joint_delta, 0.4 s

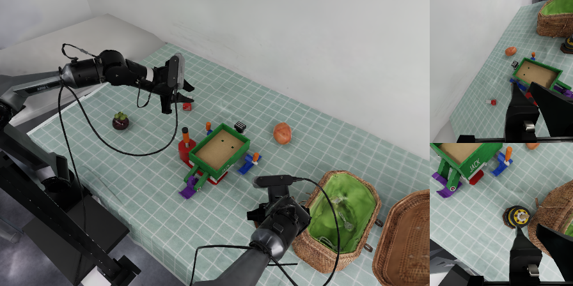R joints -2 70 -43 18 45 -52, 270 -262 139, 39 19 -90, 62 -78 10, 35. L joints -30 80 -74 0 37 37, 364 92 288, 67 -38 -64, -73 -51 -46, 29. Camera -67 -331 826, 49 38 -79, 61 -79 -1

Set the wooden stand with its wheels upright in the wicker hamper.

R472502511571473532499 L500500500500500500501
